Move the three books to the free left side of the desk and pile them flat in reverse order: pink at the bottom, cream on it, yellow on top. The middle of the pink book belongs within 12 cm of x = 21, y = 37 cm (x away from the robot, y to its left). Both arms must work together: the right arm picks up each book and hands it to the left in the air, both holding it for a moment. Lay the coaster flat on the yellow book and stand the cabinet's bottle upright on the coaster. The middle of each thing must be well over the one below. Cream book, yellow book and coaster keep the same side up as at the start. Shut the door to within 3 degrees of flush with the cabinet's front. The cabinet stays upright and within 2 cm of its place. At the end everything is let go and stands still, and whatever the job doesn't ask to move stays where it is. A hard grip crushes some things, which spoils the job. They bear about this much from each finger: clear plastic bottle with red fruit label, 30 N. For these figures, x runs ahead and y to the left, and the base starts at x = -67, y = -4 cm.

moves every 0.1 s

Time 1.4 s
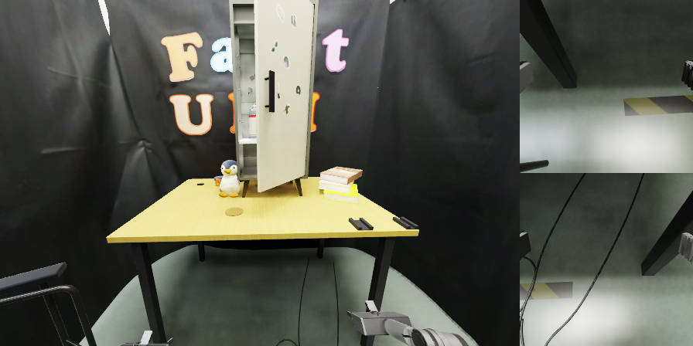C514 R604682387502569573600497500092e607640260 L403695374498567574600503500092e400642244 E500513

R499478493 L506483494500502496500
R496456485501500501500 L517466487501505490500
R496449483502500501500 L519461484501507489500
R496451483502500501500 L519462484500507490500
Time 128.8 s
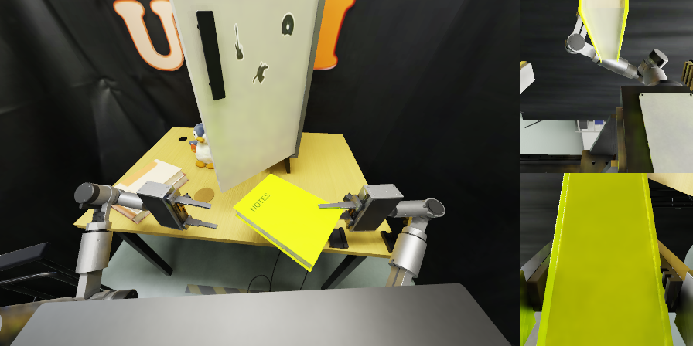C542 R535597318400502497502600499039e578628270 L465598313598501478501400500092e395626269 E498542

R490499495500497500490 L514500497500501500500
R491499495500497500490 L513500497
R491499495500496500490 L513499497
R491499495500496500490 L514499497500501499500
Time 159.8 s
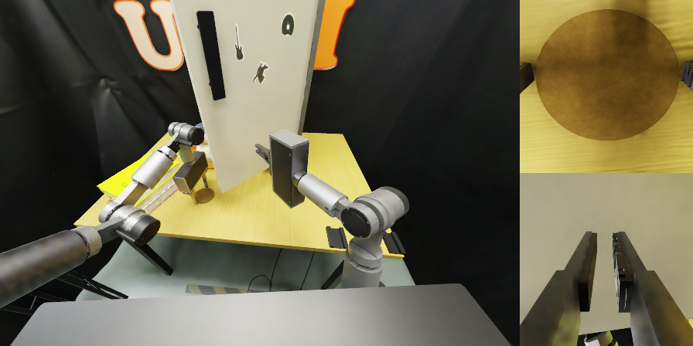C542 R494567353451516586508599486010e550620267 L432642371500600501521499598092e412585307 E498542

L508500498
L505500498
hold
L500500500500500500495
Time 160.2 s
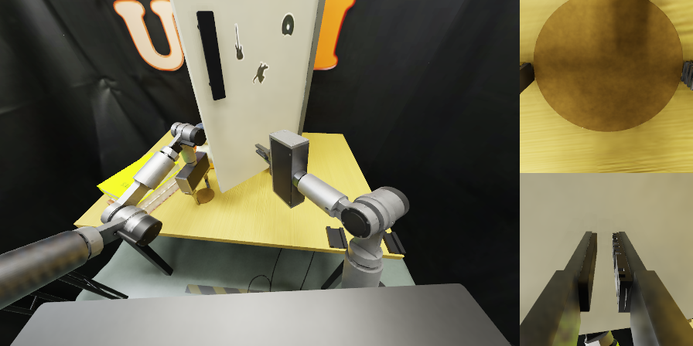C542 R494567353451516586508599486010e550620267 L433642371500600501521499598091e414585307 E498542

L500500500500500500495
L500500500500500500494
L500500500500500500494
L500500500500500500494
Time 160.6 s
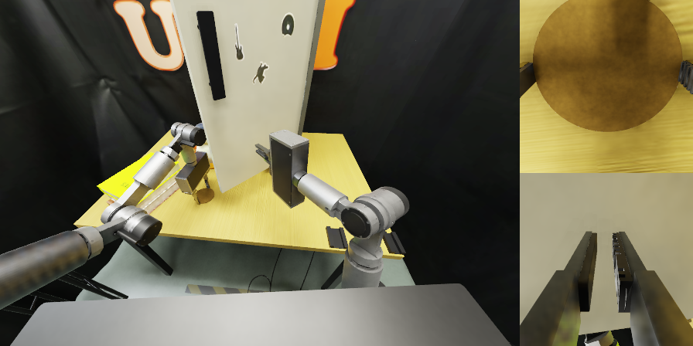C542 R494567353451516586508599486010e550620267 L433642371500600501521499598088e414585307 E498542

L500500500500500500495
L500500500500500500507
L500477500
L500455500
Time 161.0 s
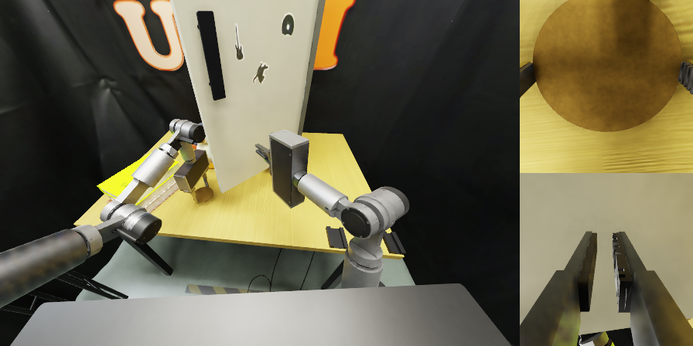C542 R494567353451516586508599486010e550620267 L433637370500600501521499598087e414583307 E498542

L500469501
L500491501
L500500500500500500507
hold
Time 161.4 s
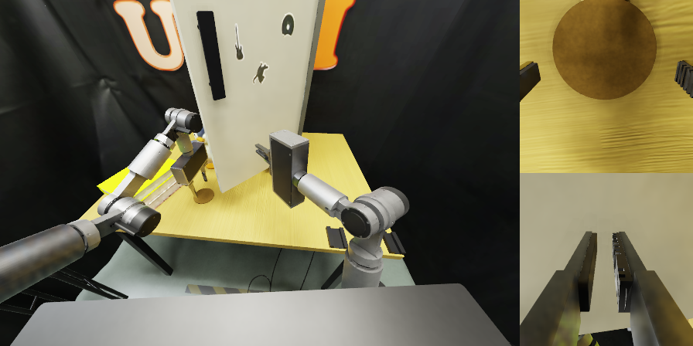C542 R494567353451516586508599486010e550620267 L433631371500600502521498598083e414579309 E498542

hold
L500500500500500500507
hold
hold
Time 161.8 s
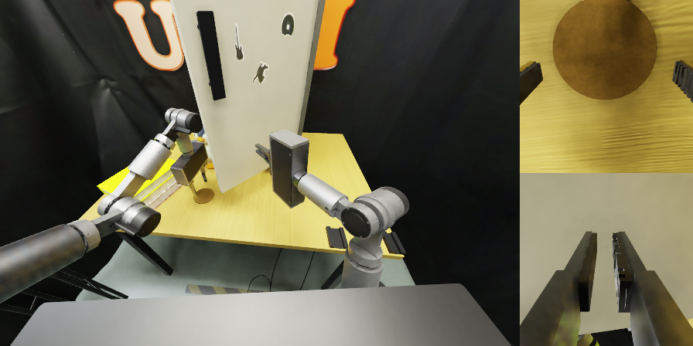C542 R494567353451516586508599486010e550620267 L433631371500600502521498598081e414579309 E498542

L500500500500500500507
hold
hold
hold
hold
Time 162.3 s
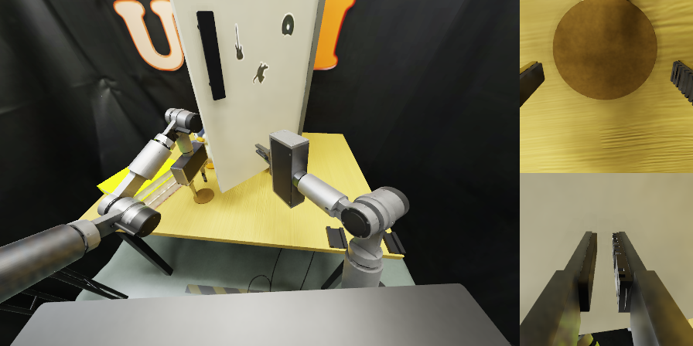C542 R494567353451516586508599486010e550620267 L433631371500600502521498598079e414580309 E498542

L497503500500500500514
L494507501500500500513
L494508501499500500506
L495506501
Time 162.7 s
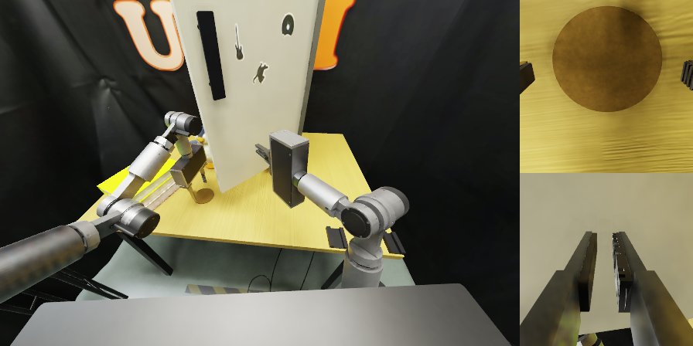C542 R494567353451516586508599486010e550620267 L431634371500600501521499598091e413581308 E498542

L495505501
L495505501
L496504501
L497503501
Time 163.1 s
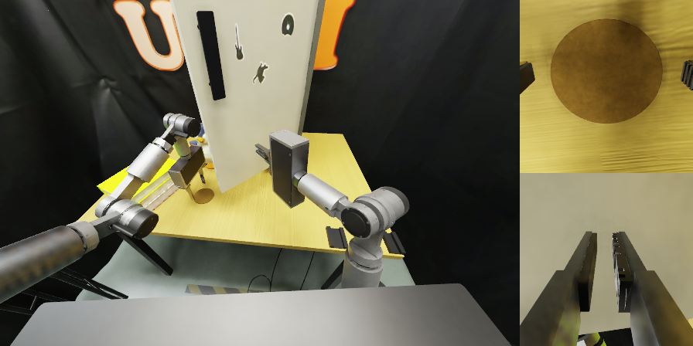C542 R494567353451516586508599486010e550620267 L429636372500600501521499598091e412581308 E498542

L497504500
L497504500
L497503500
L498503500
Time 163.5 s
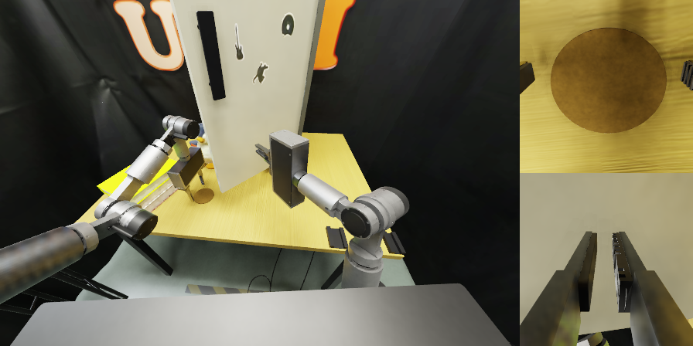C542 R494567353451516586508599486010e550620267 L428637371500600501521500598091e411582308 E498542

L498503501
L497503501499499500500
L497503500
L497502501
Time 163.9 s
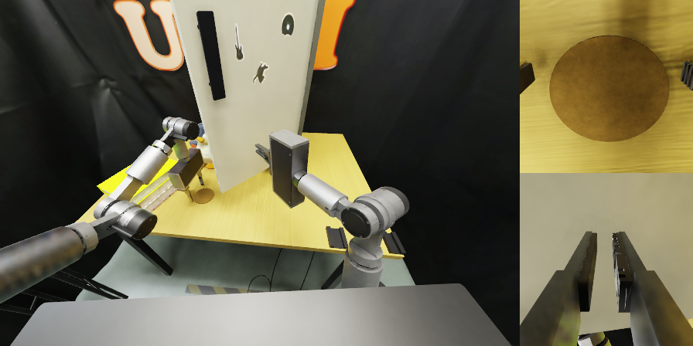C542 R494567353451516586508599486010e550620267 L427639372500600500520500598091e410582308 E498542

L497503501
L497503500
L498502500
L498503500
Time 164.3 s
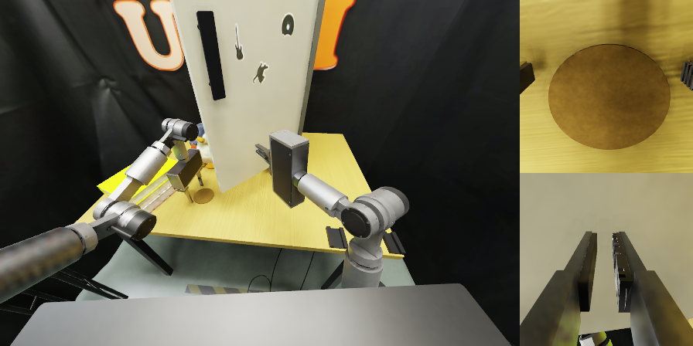C542 R494567353451516586508599486010e550620267 L426640372500600500520500598091e410583308 E498542

hold
hold
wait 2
L500501501
L500503501
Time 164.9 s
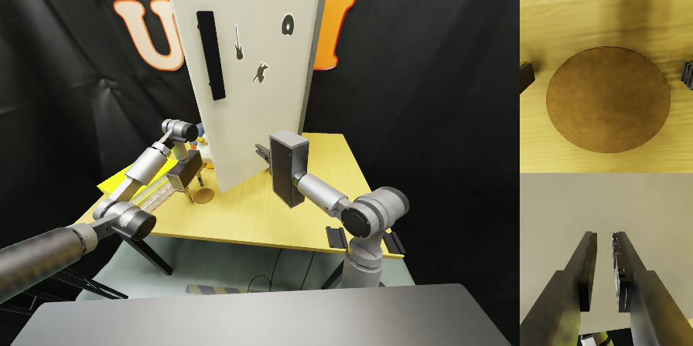C542 R494567353451516586508599486010e550620267 L426641372500600500520500598091e410583308 E498542

L500503500
L500503501
L500504501
L500503500
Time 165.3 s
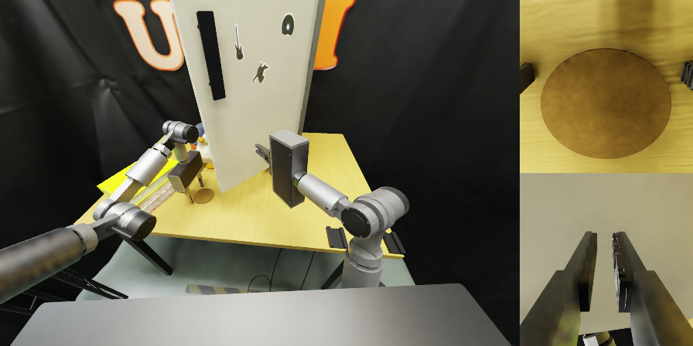C542 R494567353451516586508599486010e550620267 L426642372500600500520500598091e410583308 E498542

hold
hold
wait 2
L503500500
L506500499
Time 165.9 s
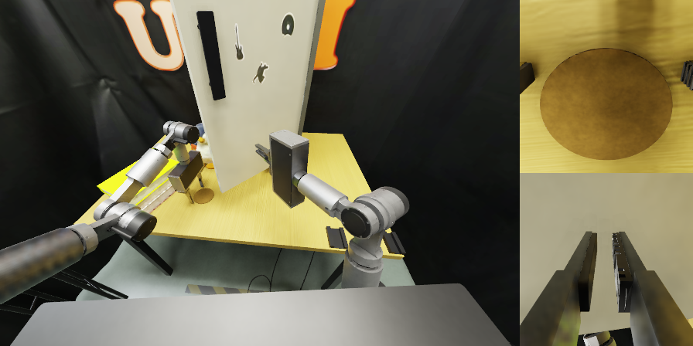C542 R494567353451516586508599486010e550620267 L426642372500600500520500598091e410583308 E498542

L505500499
L505500498
L505500498
L505500498
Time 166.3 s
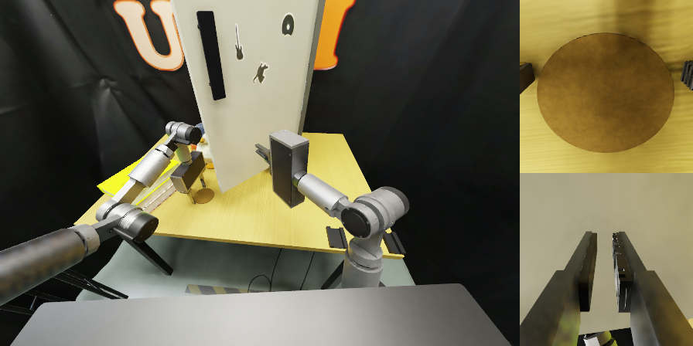C542 R494567353451516586508599486010e550620267 L428642372500600500521500598091e411584307 E498542

L504500499
L504500499
L504500499
L505500498
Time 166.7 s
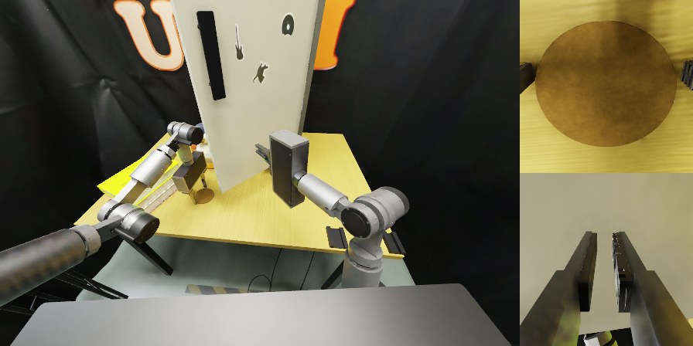C542 R494567353451516586508599486010e550620267 L430642371500600500520500598091e412584307 E498542

L505500498
L503501499
L503500499
L504500499
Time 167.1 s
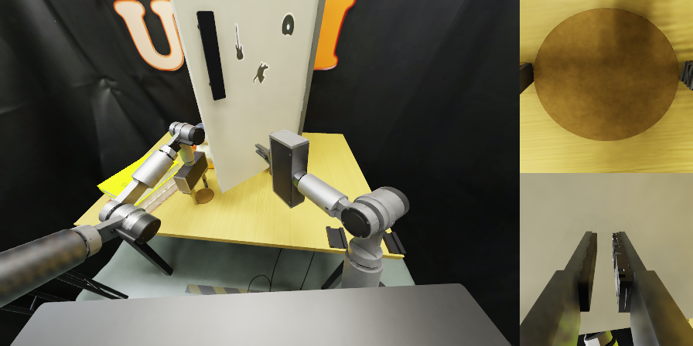C542 R494567353451516586508599486010e550620267 L431642371500600500519500598091e413584307 E498542

L504501498501501501500
L505500498
L504500499
hold
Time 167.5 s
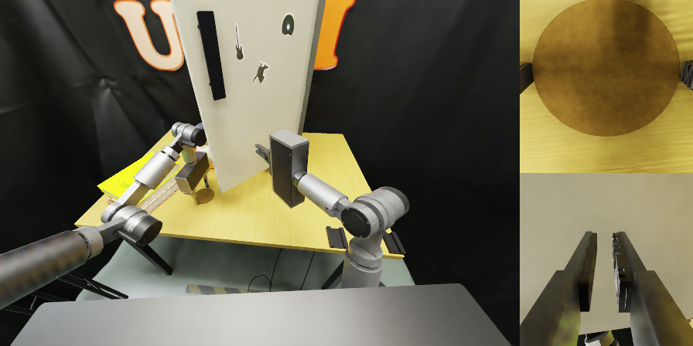C542 R494567353451516586508599486010e550620267 L432642371498600501522499598091e414585307 E498542

hold
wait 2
L502500499
L504500498499499499500
L503501498499499499495
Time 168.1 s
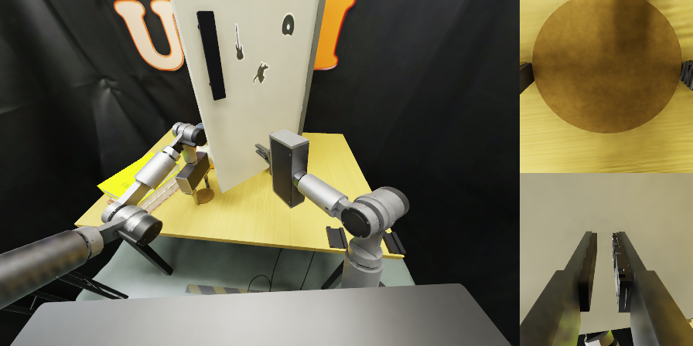C542 R494567353451516586508599486010e550620267 L433642371499600501522499598090e414585307 E498542

L501500499499499499495
L501500500500499500493
L501500500500500500493
L500500500500500500495
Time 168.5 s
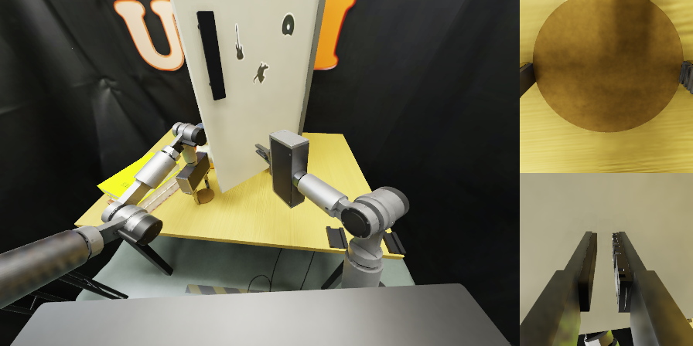C542 R494567353451516586508599486010e550620267 L433642370499600500521500598088e414584307 E498542

L500500500500500500506
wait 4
L501497500
L500494500
L500488500
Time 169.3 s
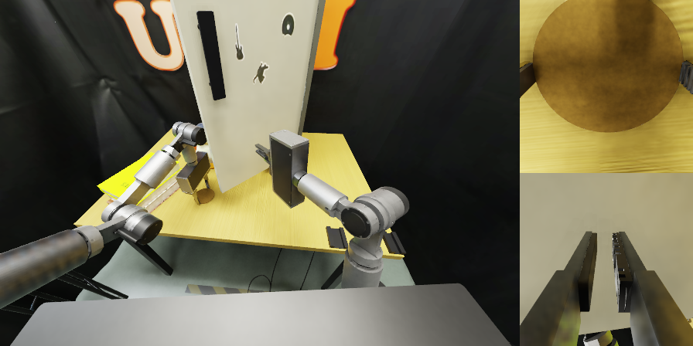C542 R494567353451516586508599486010e550620267 L434641370499600500521500598088e414584307 E498542

L500483500
L500479500
L500478500
L500487501
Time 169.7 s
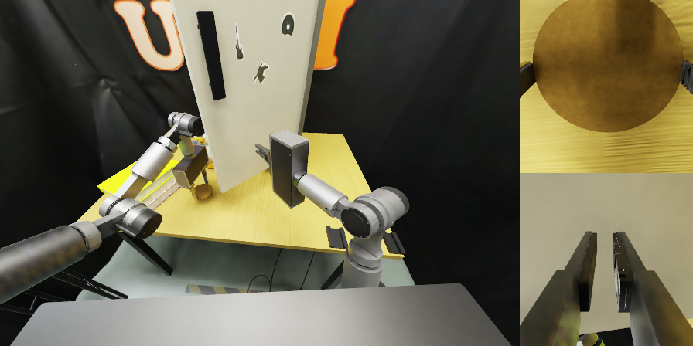C542 R494567353451516586508599486010e550620267 L434634370499600500521500598088e415580308 E498542

L500496501
hold
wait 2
L500477500500505500500
L500455500500510500500
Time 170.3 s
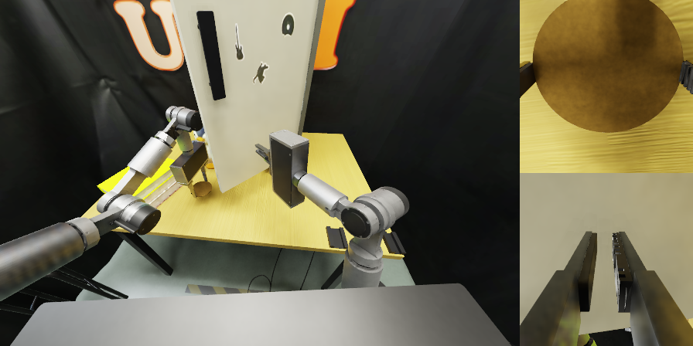C542 R494567353451516586508599486010e550620267 L434627370500600500526501597088e415576309 E498542

L500446501501511500500
L500447501500511500500
L494454502500511500500
L487459502501511500500
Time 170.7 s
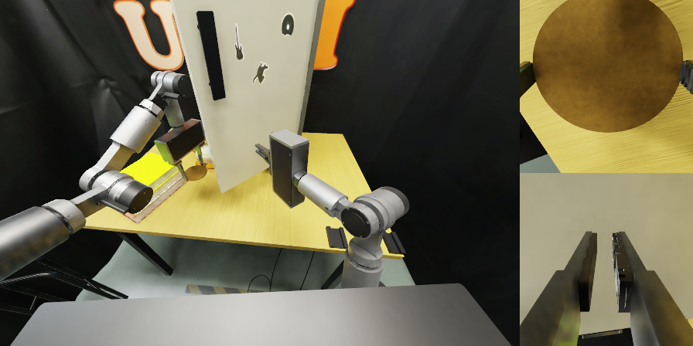C542 R494567353451516586508599486010e550620267 L433608370500600500540500591088e414562312 E498542

L485477502501507500500
L486494501500504500500
L485499501500504500500
L486499502500504500500
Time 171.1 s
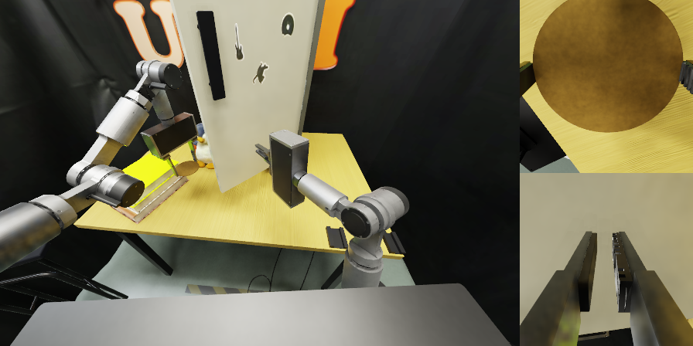C542 R494567353451516586508599486010e550620267 L426602371500600500549500587088e410558313 E498542

L486499502500503500500
L486499501500503500500
L486499501500504500500
L492499501
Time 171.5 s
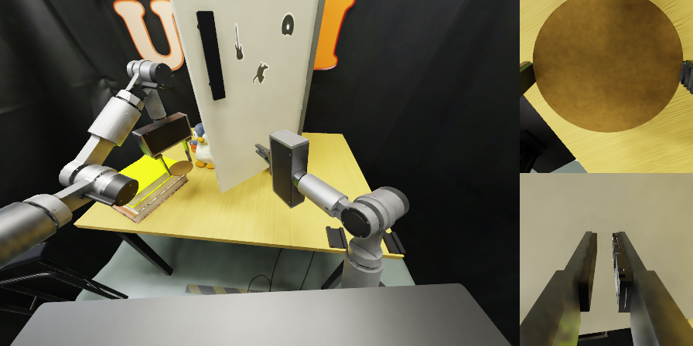C542 R494567353451516586508599486010e550620267 L420602371500600500553500584088e406558313 E498542

L491500501500502500500
L488500501500503500500
L486500501500503500500e497500500
L486500502500503500500e497500500
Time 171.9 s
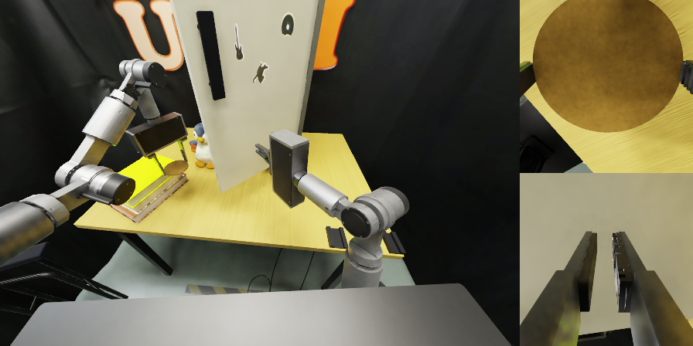C542 R494567353451516586508599486010e550620267 L415602372500600500557500582088e404558313 E498542

L486500502500503500500
L486500501500503500500
L486500501500503500500
L488500501500503500500
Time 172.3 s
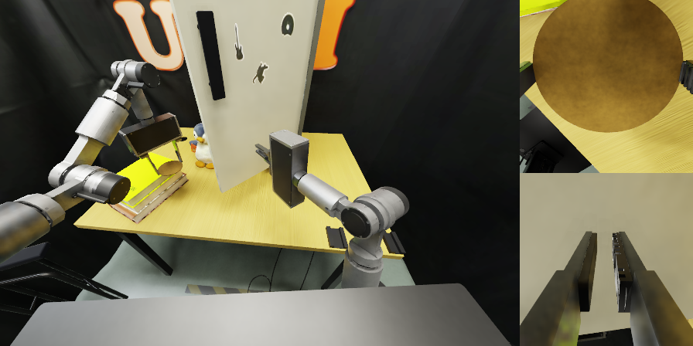C542 R494567353451516586508599486010e550620267 L410602372500600500561500579088e401558313 E498542

L489499501500503500500
L487500502500503500500
L486500502500503500500
L486499501500503500500
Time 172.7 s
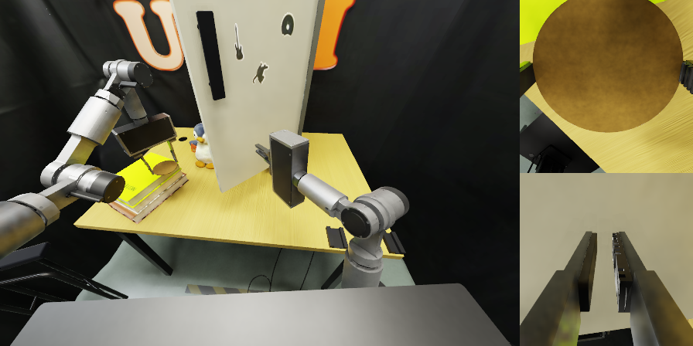C542 R494567353451516586508599486010e550620267 L404602372500600500565500576088e398558313 E498542

L486500501500503500500
L486500502500504500500
L486500502500504500500
L488500501
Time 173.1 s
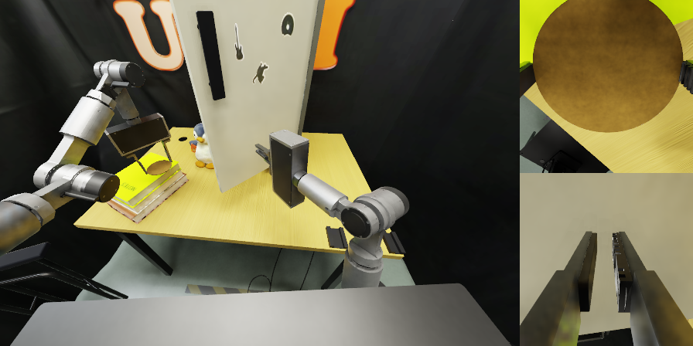C542 R494567353451516586508599486010e550620267 L399603373500600501569499572088e395558312 E498542

L488499501499502500500e495495499
L487499502499504500500e494494499
L486498502500503500500
L486500502500503500500
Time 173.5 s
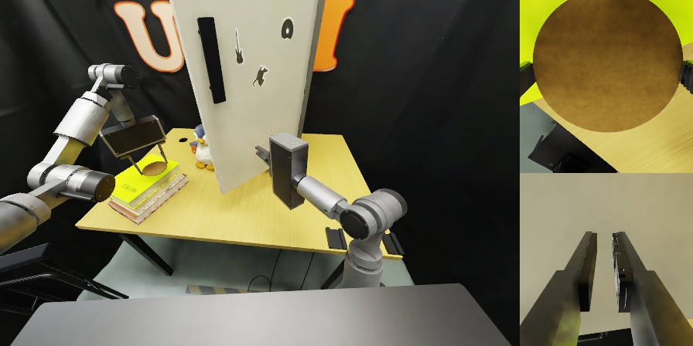C543 R498572353451516586508599486010e556624266 L397607374500600500573500568088e396560313 E498542

L486500501500503500500
L486498501500503500500
L486499502500504500500
L489499502
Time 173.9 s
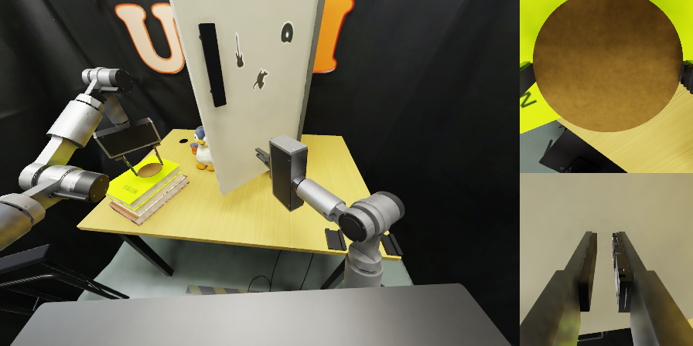C543 R498573353451516586508599486010e557625265 L392609375501600500576499565088e393560312 E498542

L489498501500502500500
L487500501500504501500
R500502500 L485500501499504501500
L486500502499503500500
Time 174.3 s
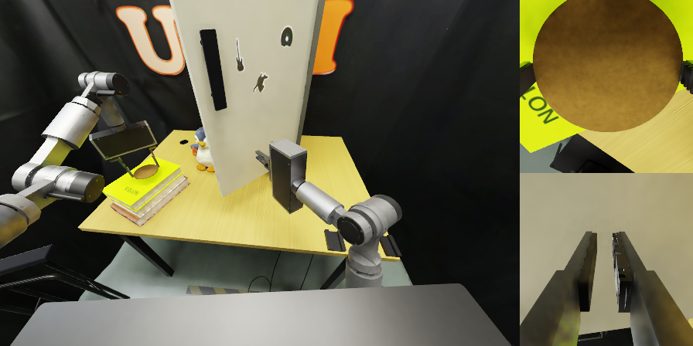C543 R493577354452516586508599486010e552627264 L381613378500600500580500560088e384561314 E498542

Re504496497 L486498501500503500500e492492498
L486499501500503500500
R500503500 L486499502500503500500
L490498501
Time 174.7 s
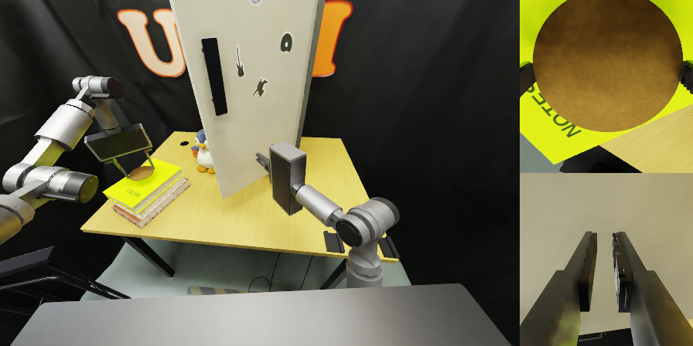C543 R498583353451516586508599486010e559632263 L380619376500600500582500557088e387565311 E498542

R500502500 L494505501500501500500
R500503500 L494510501499502500500
R500502500 L494511500
L494510501500501500500
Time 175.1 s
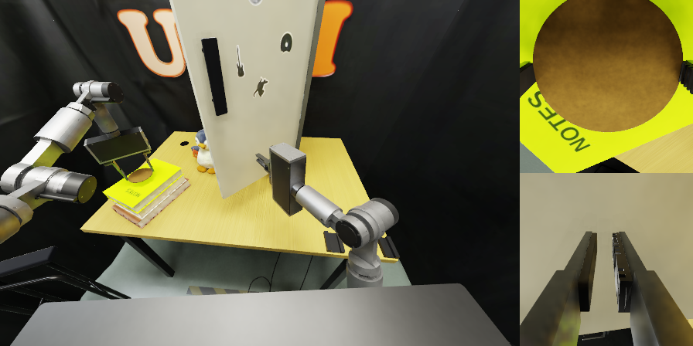C543 R498583353451516586508599486010e560633262 L377623376500600500583500555088e386565311 E498542

L497511500
L499513500
L499510500
L499507500
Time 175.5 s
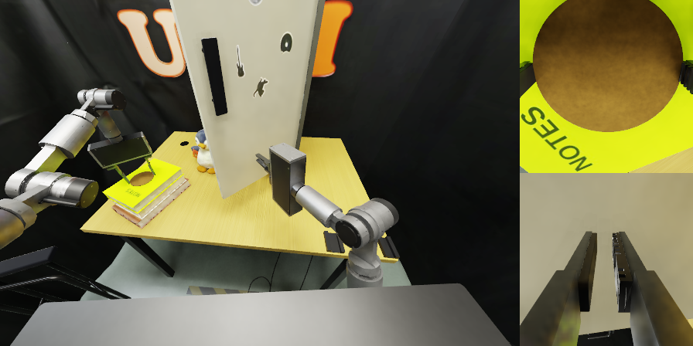C543 R498583353451516586508599486010e560633262 L377628376500600500584500554088e385568310 E498542

L500503500500500500514
hold
hold
hold
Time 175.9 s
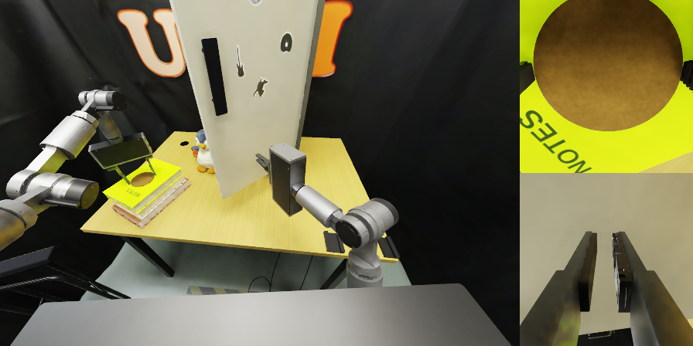C543 R498583353451516586508599486010e560633262 L377628376500600500584500554091e385568310 E498542

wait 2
L500477500
L500455500
L500468501
L500490501
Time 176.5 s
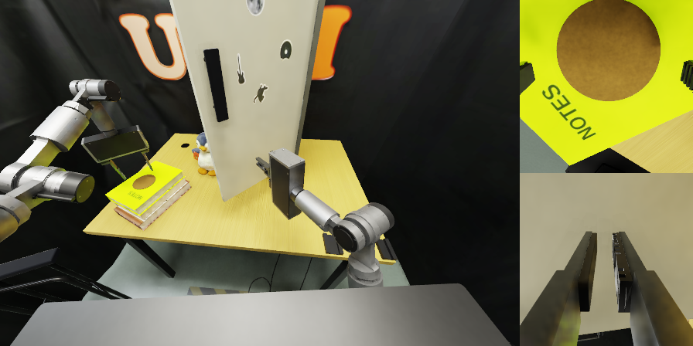C543 R497582352451516586508599486010e561630259 L376616375500600500584500555091e384559310 E498542

Re497501502 L500498500e499504500
R500504500e497506502 Le498508499
R500506500e497507502 Le498509499
R500505499e496507503 Le499510500
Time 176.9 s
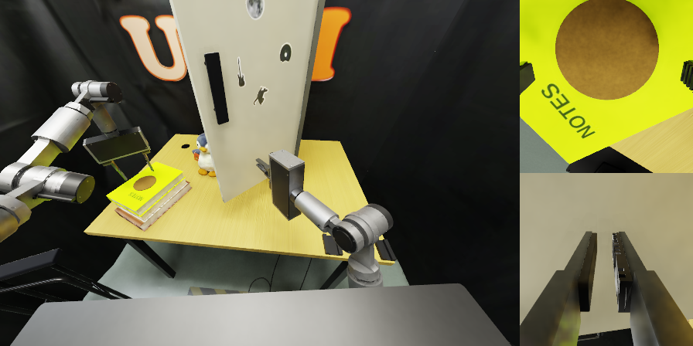C543 R498583352451516586508599486010e562630258 L376617375500600500584500554091e384559310 E498542

R500503499e495506505 Le499510500
Re494505506 Le498510499
Re493505506 Le498510499
Re492504506 Le499510500
